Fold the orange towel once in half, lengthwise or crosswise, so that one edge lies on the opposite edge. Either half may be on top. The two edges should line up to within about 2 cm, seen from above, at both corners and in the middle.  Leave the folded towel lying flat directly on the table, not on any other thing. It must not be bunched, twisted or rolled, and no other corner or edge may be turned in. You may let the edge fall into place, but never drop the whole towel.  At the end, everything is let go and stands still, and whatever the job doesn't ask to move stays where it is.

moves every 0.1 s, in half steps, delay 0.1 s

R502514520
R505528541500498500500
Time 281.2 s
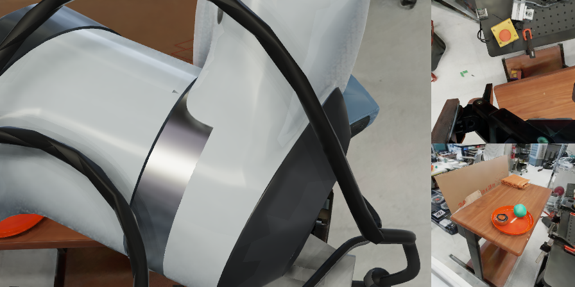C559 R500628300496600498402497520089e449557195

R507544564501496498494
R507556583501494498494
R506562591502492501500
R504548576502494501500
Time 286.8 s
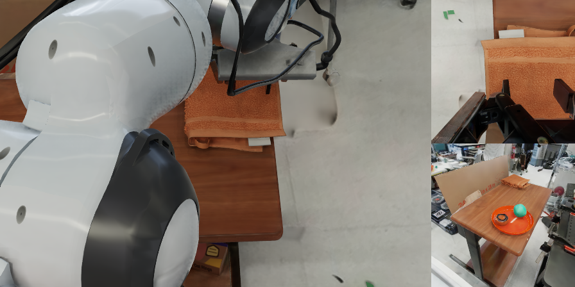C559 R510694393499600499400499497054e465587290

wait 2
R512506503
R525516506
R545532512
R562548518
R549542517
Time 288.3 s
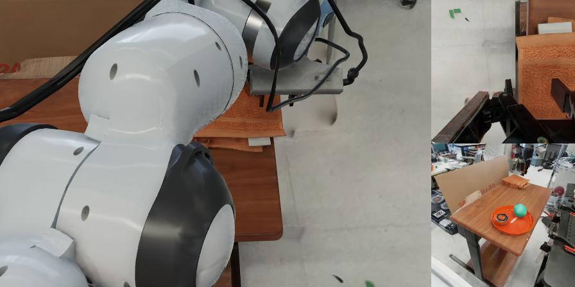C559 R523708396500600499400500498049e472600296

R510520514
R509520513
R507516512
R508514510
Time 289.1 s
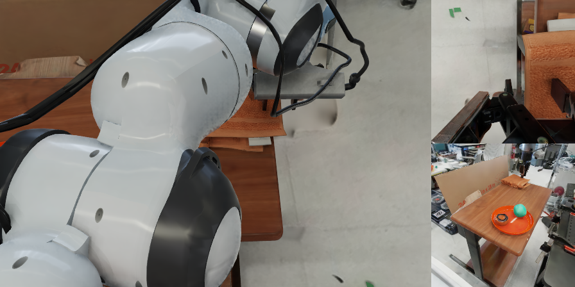C559 R524712397500600499400500498049e473604298

R503502507503500499460
R503502507503500499460
R503502507503500499464
R504504505501500498473
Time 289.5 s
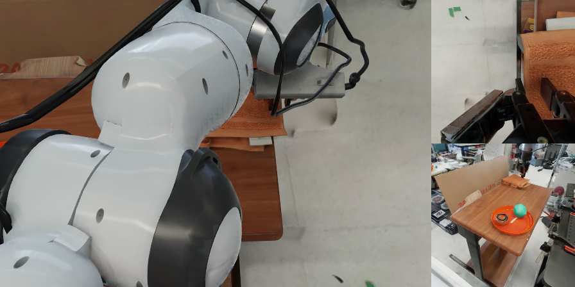C559 R524712398500600499400500498022e474604298

R502504504501500498483
R501504503501500498491
R501502503501500498491
R501500503501500498491
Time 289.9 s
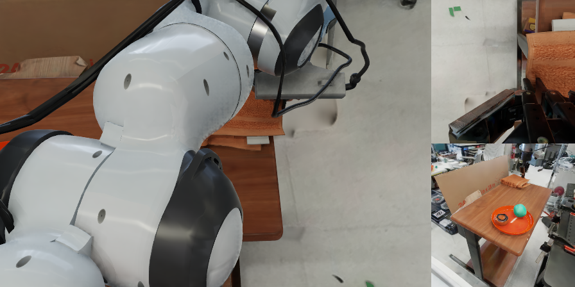C559 R525713398500600499400500498009e474605298

hold
hold
hold
hold
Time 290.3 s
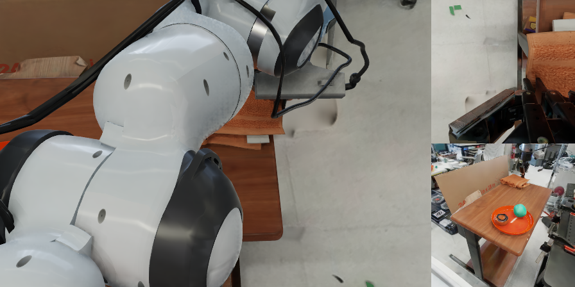C559 R525713398500600500400500498008e473605298

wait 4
R494486498499500497491
R488472500500500493491
R476446497500500486491
R468422491500500478491
R455402481498502473491
R443392471496504469491
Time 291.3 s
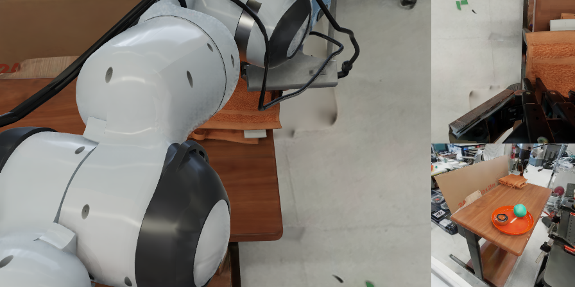C559 R522708401507600502400507496008e470602298

R432396462496506465491
R425404457499506461491
R417428452500506455491
R412448451500506452491
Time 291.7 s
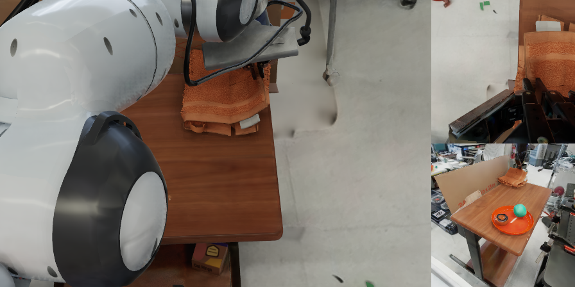C559 R513694402525597502403525496008e457592295

R409478449500506452491
R411498453501504453491
R440504457501504465491
R446512461503504466491
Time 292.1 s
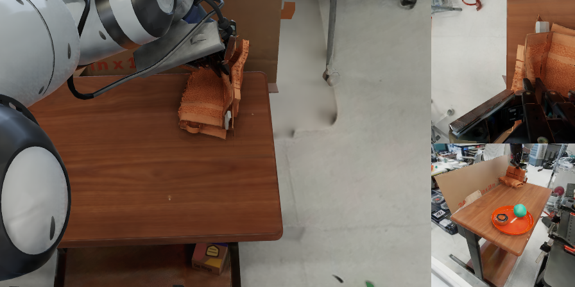C559 R497691400548588502412548496008e442586292

R452516464502506463491
R466514471503506469491
R455522478502504468491
R452524479502504468491
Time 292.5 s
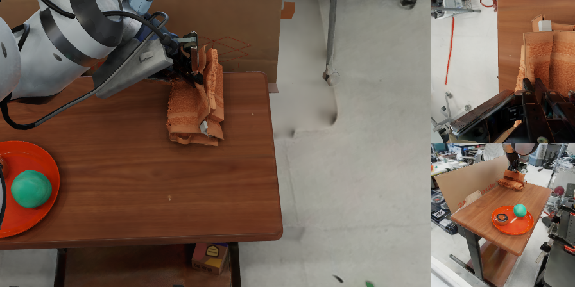C559 R487694397560580503420561496008e431587290

R462518481501506472491
R470522481500506474491
R481520481500508478491
R491516485500508481491
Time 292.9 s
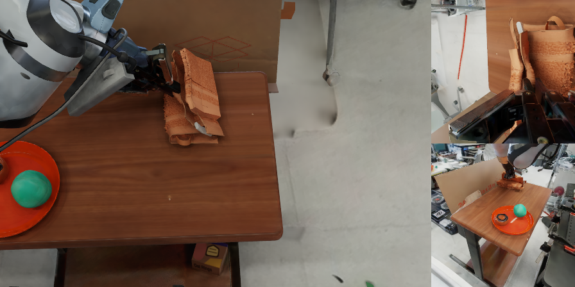C559 R478699396568573504427568496008e423592291

R499512487499508483491
R504502490500508486491
R507500493500508486491
R507498493499508487491
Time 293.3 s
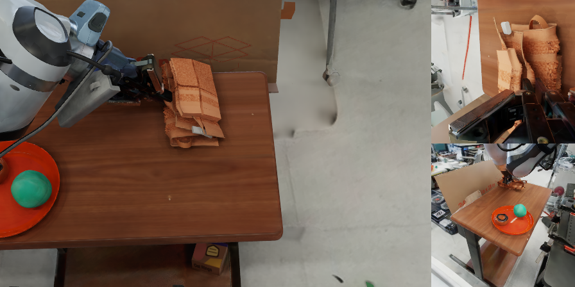C559 R474703395571570504430571497008e419595291

R507498493499506487491
R505500492500506488491
R505502492500506488491
R505500492500506488491
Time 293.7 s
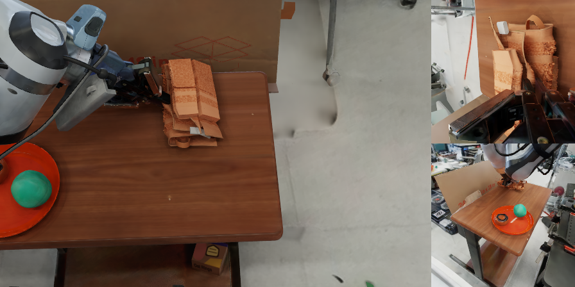C559 R473706395573569504431573497008e418597292

R507494493499506490491
R512490493499506490491
R512488493500506493491
R512488493500506493491
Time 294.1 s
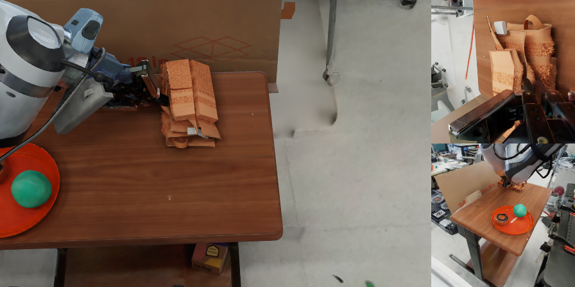C559 R473707395573568504432573496008e417598292

R513488491500506493491
R512488493500506493491
R508492495499504494491
R504494498
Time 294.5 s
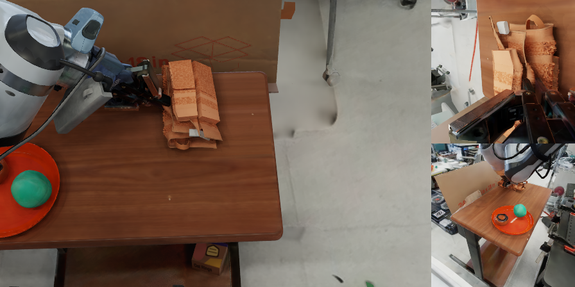C559 R474706395575566502434575498008e417599292

hold
hold
hold
hold
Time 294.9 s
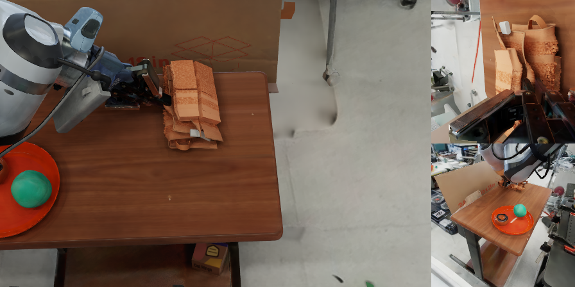C559 R474705395576565502435576498008e417599292

hold
R498500499500500500517
R496500500500500500517
R488492500500500504521
R479482499500500507512
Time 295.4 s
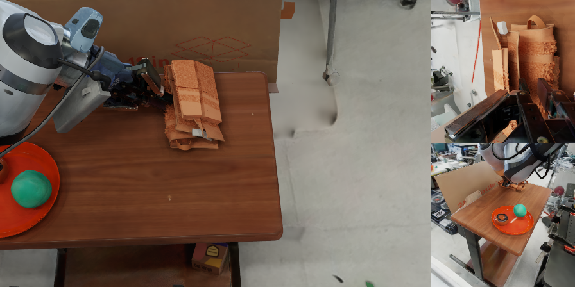C559 R474705395576565502435576498022e417599292

R470462495501500517520
R463444488499502528517
R470432476498502541534
R479426463495500553525
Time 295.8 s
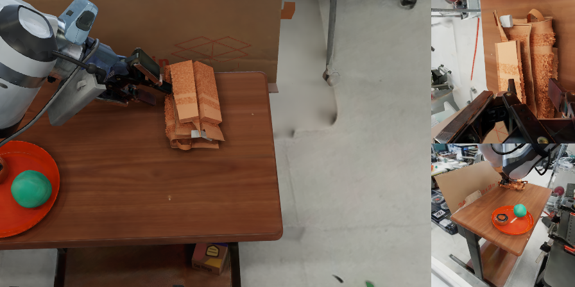C559 R472701397574567503433574500046e418596291

R490436453493500555532
R496444450495498553522
R493460455496496547520
R484474462499494539511
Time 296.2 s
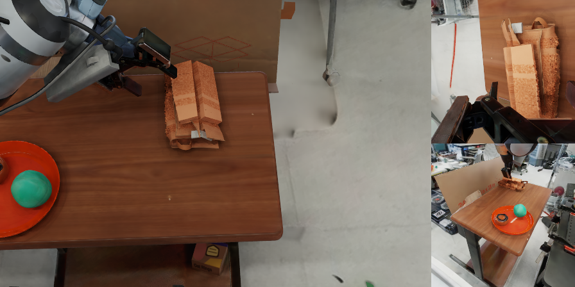C559 R473691393560580500420560500081e425585287

R478490472500494531505
R475500479502494523500
R475506487503494518500
R479508492502494515500
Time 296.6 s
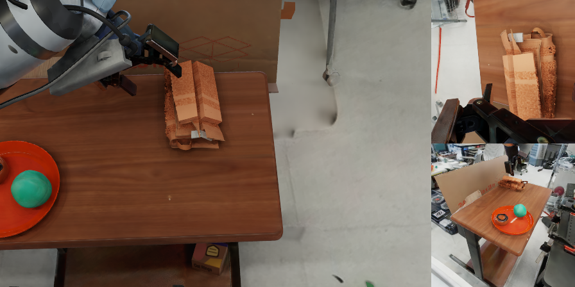C559 R473687390553585499415553500089e430579284

R481506493503494514500
R484504495503494514500
R490500494502496511500
R494496494502496508500
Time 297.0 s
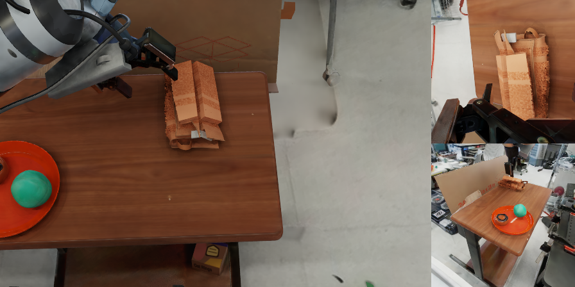C559 R471689390550587500413550499089e431578283

R496496495
R497498498
hold
R499504502
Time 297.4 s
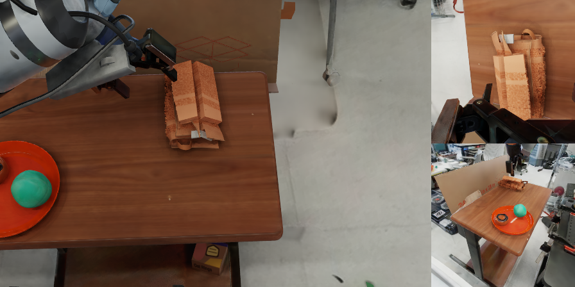C559 R470688389547588502412547498089e432576281

R501504503
R502504504
R502502504
R504502505
R504502505
R502502504
R502502504
R504502505
R504502505
R504502505
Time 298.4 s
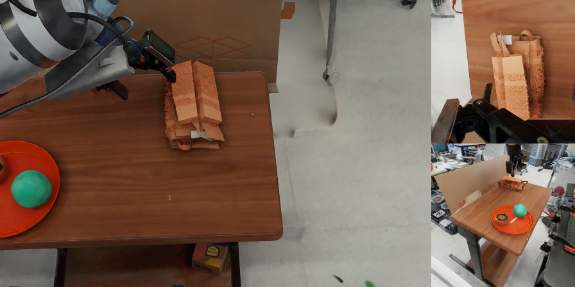C559 R470688389547588501412547497089e432576281

R501500506
R501498506
R501496506
R500496504
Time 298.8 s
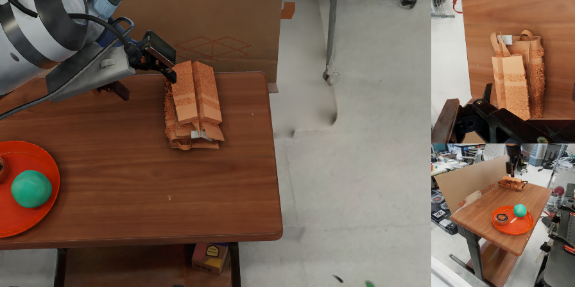C559 R470689389547588501412547497089e432577282

R501498503
hold
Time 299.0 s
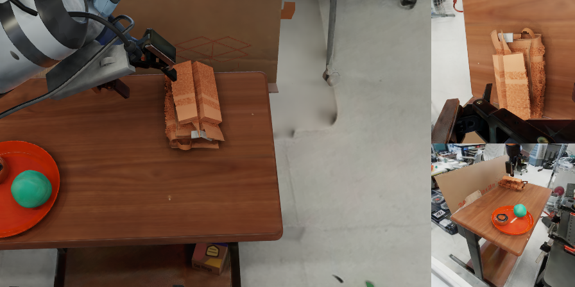C559 R470688390547588502412547498089e432577282

done
